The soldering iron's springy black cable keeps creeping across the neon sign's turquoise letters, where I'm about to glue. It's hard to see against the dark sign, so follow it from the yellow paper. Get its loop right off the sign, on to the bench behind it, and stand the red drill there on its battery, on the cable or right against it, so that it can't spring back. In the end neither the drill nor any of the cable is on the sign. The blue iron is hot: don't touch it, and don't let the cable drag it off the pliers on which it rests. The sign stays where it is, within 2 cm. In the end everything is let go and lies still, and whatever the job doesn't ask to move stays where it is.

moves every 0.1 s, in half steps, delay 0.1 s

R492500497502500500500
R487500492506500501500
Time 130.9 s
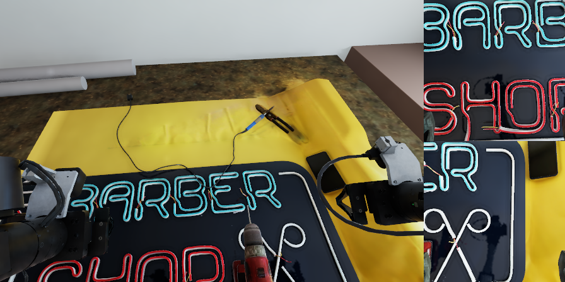C549 R574600298495588547599500511099 L440600284494588547600502508098

R466500482512502501500
R447496469520504502500
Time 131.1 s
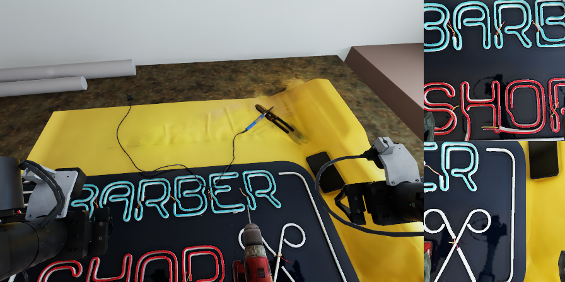C549 R573601298495588547599499511099 L440600284494588547600502508098

R432488461530506504500
R430484461534510504500
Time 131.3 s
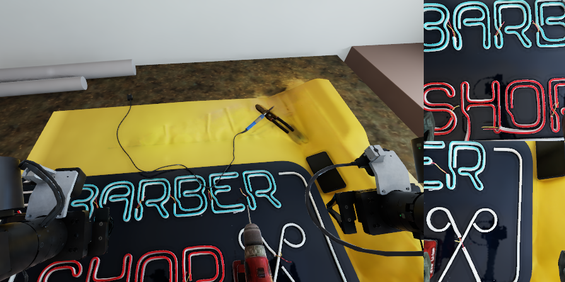C549 R567601295494586550599499514099 L440600284494588547600502508098

R449484473530514504500
R452486480530518506500
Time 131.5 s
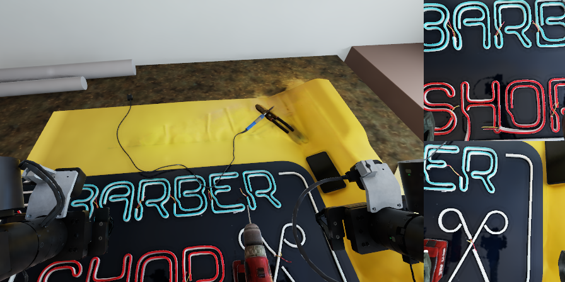C549 R560601290492582556599499516099 L440600284494588547600502508098

R452490482532520506500
R456492482530518504500
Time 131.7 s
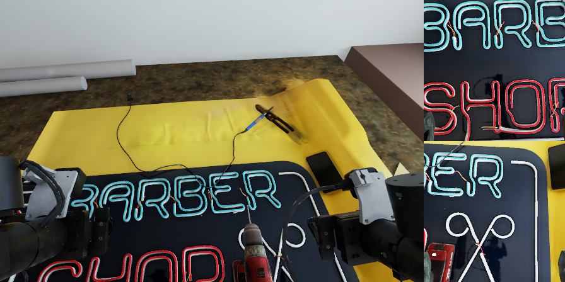C549 R555601288491579561599498516099 L440600284494588547600502508098

R458486481532522506500
R458482483535526506500
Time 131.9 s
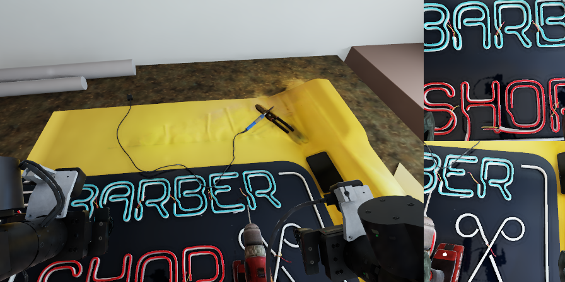C549 R549601284490575566598498518099 L440600284494588547600502508098

R464486485532524506500
R464492483531526508500
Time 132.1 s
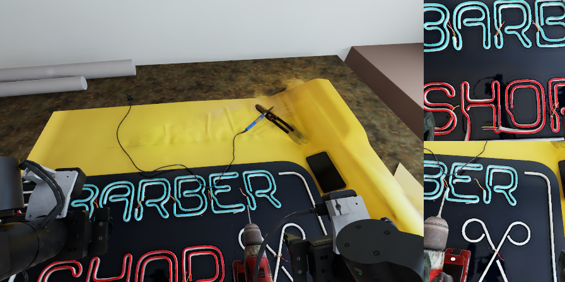C549 R542601281489570570598497518099 L440600284494588547600502508098

R466496486533530508500
R465498488529524508500
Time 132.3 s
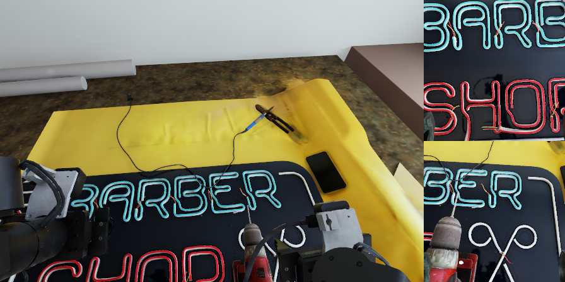C549 R538601279490565575599497516099 L440600284494588547600502508098

R465508490528524505500
R471512492526524505500
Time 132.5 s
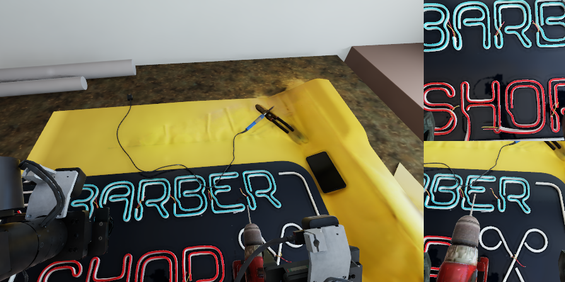C549 R533602277490561579599498514099 L440600284494588547600502508098

R469516488524520503500
R489504495520516504500
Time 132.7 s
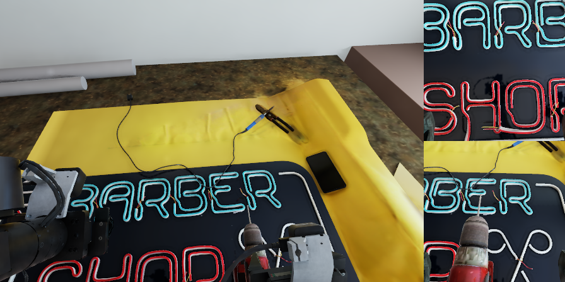C549 R528605275492558581599497512099 L440600284494588547600502508098

R496502500518516504500
R496502500516514502500
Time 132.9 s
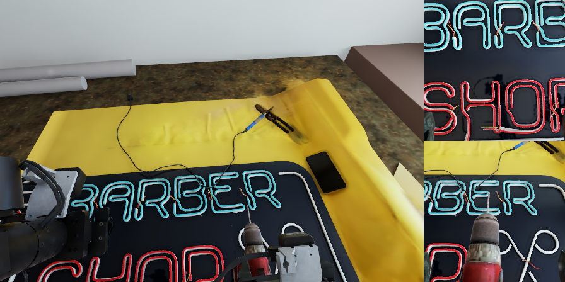C549 R525606274493555583600499509099 L440600284494588547600502508098

R490506497514510500500
R492510497513508496500
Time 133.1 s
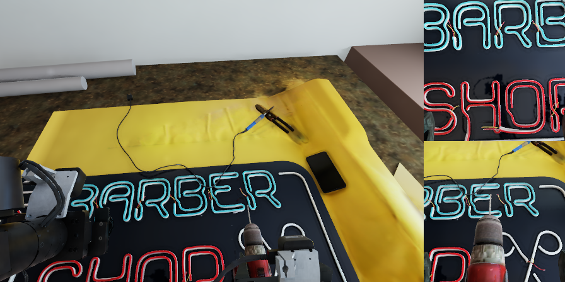C549 R524606274494553584600500507099 L440600284494588547600502508098

R498506498513508496500
R500502498512506498500
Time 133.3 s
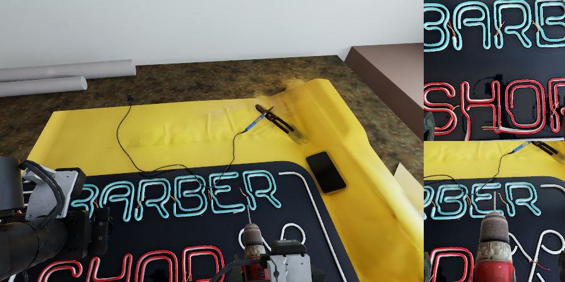C549 R522608273494552585600500506099 L440600284494588547600502508098

R500502500513506496500
R500502500511506495500
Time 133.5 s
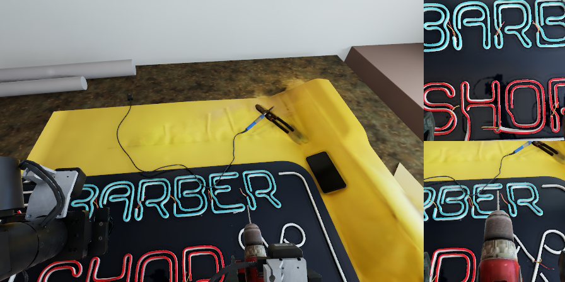C549 R521608273495551586600501506099 L440600284494588547600502508098

R498502500511504495500
R502500500511504495500
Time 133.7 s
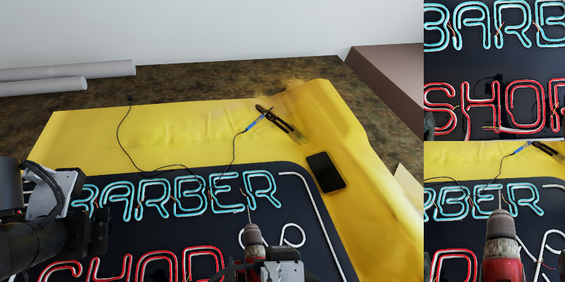C549 R520609272495550586600501505099 L440600284494588547600502508098

R508494501511504495500
R510492503509504495500
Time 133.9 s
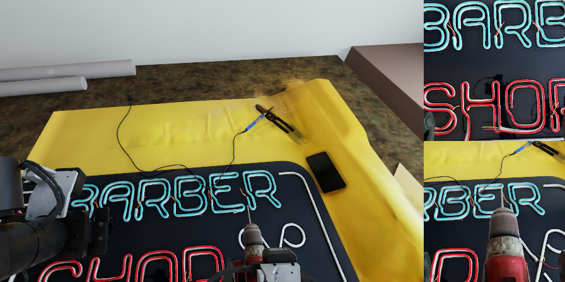C549 R519610272495550586600501505099 L440600284494588547600502508098

R512494503509504493500
R512492503509502493500
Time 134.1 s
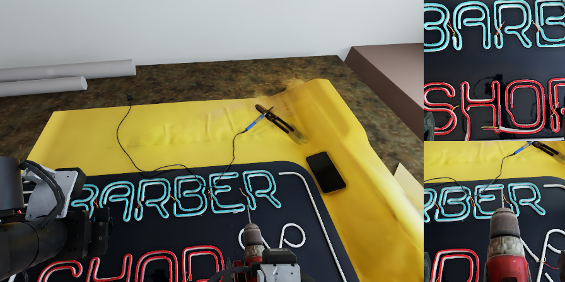C549 R519610272495550587600502505099 L440600284494588547600502508098

R512492503509502495500
R510494503507502495500
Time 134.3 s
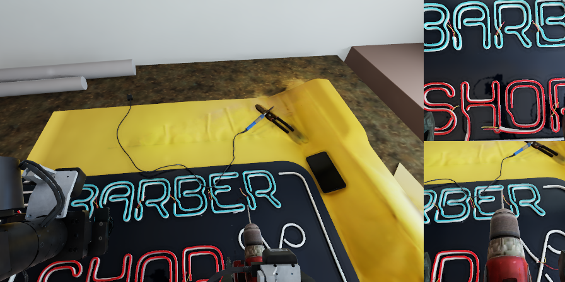C549 R519609272496549587600502504099 L440600284494588547600502508098

R510498501505502495500
R506500501
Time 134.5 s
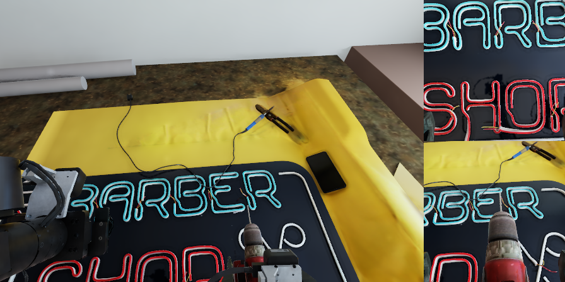C549 R519609273496547588600501504099 L440600284494588547600502508098

hold
hold
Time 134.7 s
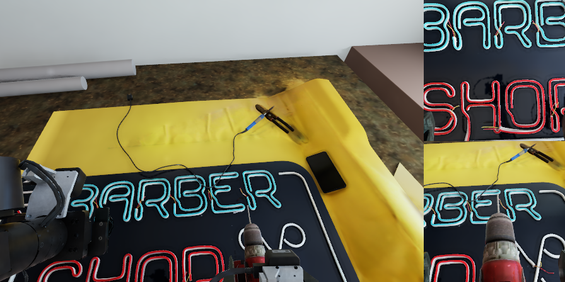C549 R520608273497546589600500503099 L440600284494588547600502508098

hold
hold
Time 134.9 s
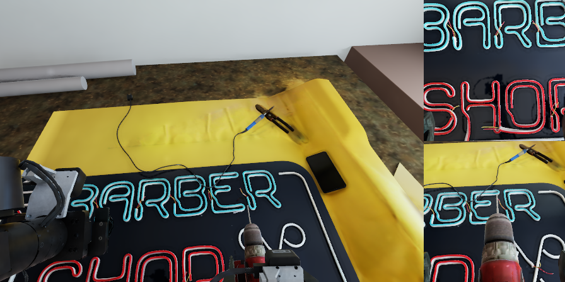C549 R520609273498546589600499503099 L440600284494588547600502508098

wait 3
R504524499506498501500
R506542499512498501500
R506538499512498503500
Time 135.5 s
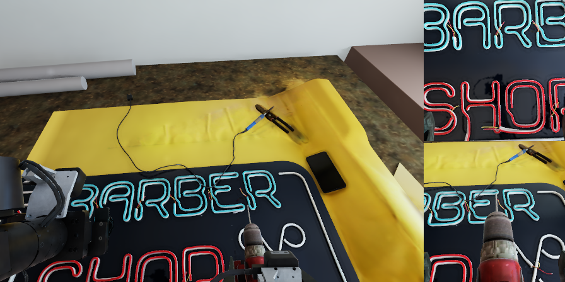C549 R521612273499545589600496503099 L440600284494588547600502508098

R498522500513498512500
R494512501514500516500
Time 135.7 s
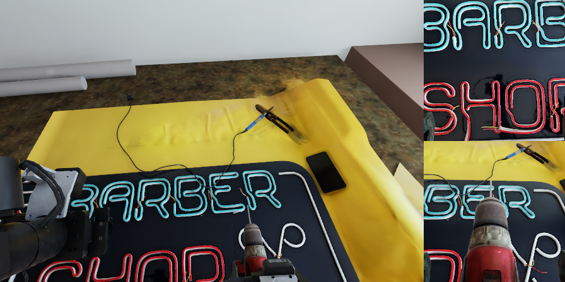C549 R522617272499543590600493504099 L440600284494588547600502508098

R496516501512498514500
R496508501509500511500
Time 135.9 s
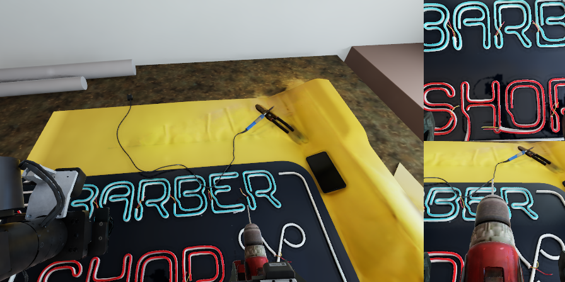C549 R522619272498541591600494505099 L440600284494588547600502508098

R494502503506500513500
R492498501506500513500
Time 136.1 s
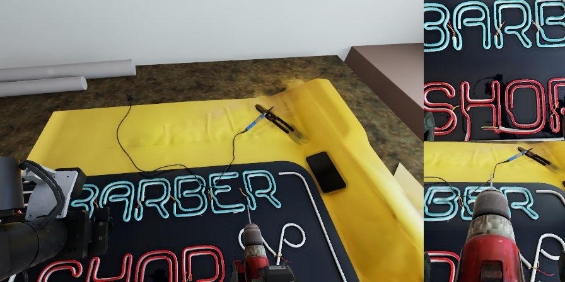C549 R522621272498539592600494504099 L440600284494588547600502508098

R494506501507500509500
R496506500505498509500
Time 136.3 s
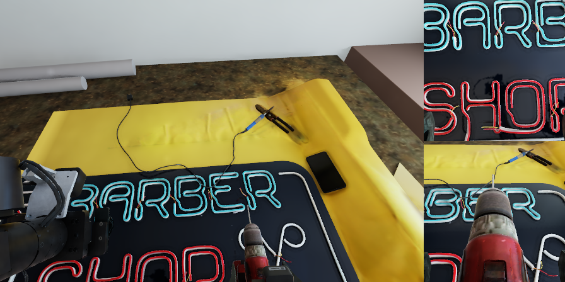C549 R522622272498538592600496504099 L440600284494588547600502508098

R496506501505500509500
R496506501505500509500
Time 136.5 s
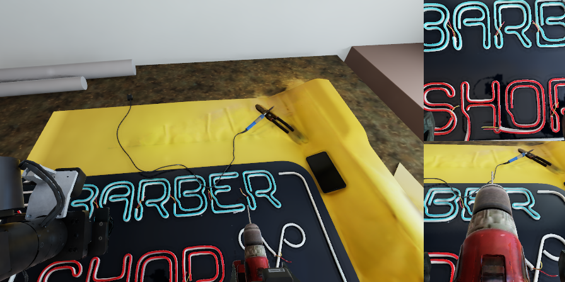C549 R522624272498537593600495504099 L440600284494588547600502508098

R494498501505500509500
R494494499503498508500
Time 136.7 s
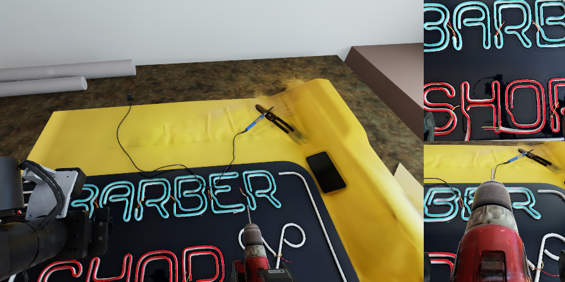C549 R522625272498537593600495504099 L440600284494588547600502508098

R494490499503498506500
R496492500501498506500
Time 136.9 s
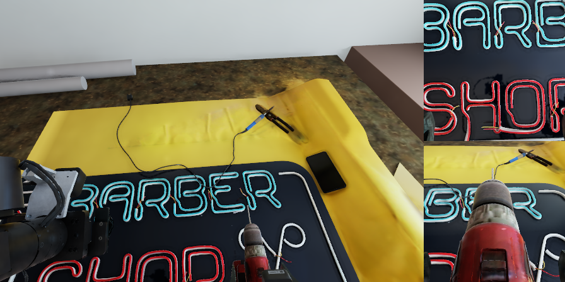C549 R522625272497536593600496504099 L440600284494588547600502508098

R498492502
R498492502
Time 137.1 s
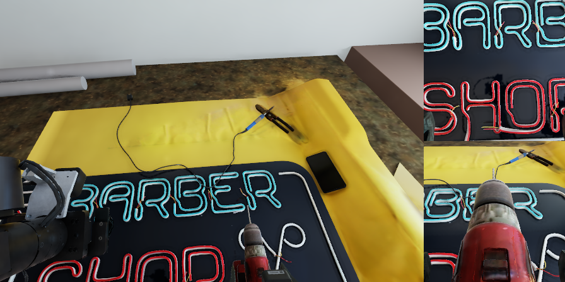C549 R522625272497536593600497505099 L440600284494588547600502508098

R498492500
R498496500
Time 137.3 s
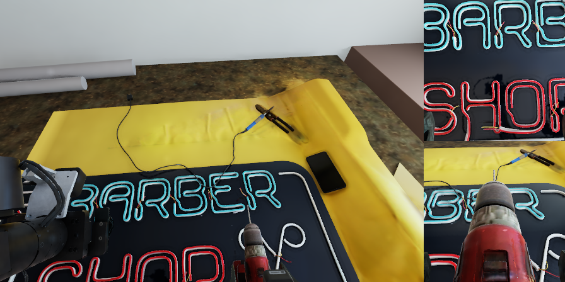C549 R522624272496536593600499505099 L440600284494588547600502508098

R500498500
hold
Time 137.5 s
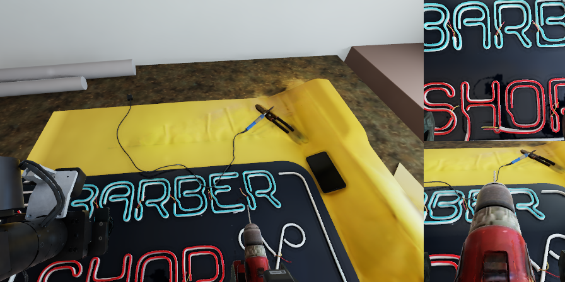C549 R522624272496536593600499505099 L440600284494588547600502508098

R500498500500500500460 L500500500500500500460
R500498500500502500460 L500500500500500500460
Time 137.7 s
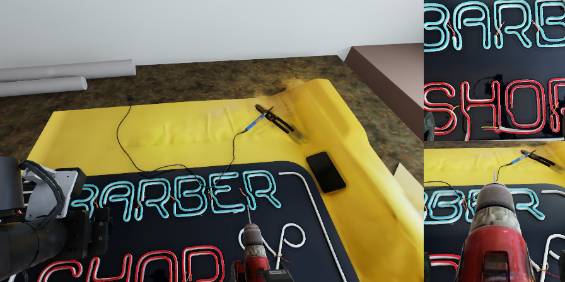C549 R522624272496536593600499505089 L440600284494588547600502508089

R500498500500500500460 L500500500500500500460
R500498500500500500460 L500500500500500500460
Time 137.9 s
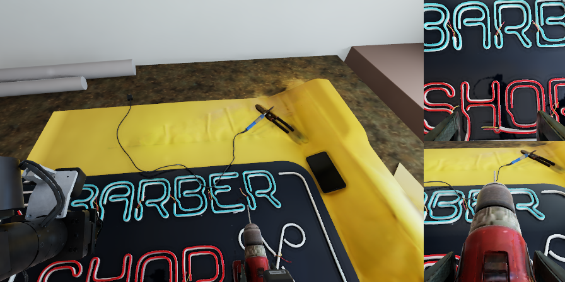C549 R522624272496536593600499505055 L440600284494588547600502508054

R498498500500500502460 L500500500500500500466
R498498500500500502460 L500500500500500500485
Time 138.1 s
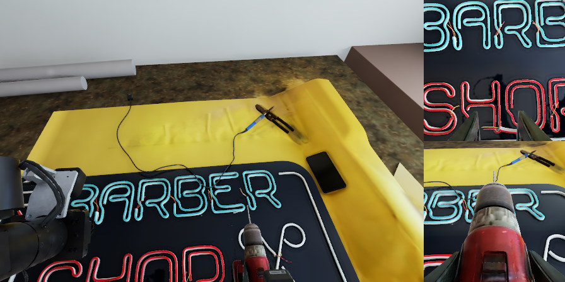C549 R522624272496536593600499505051 L440600284494588547600502508024

R498498500500500502460
hold
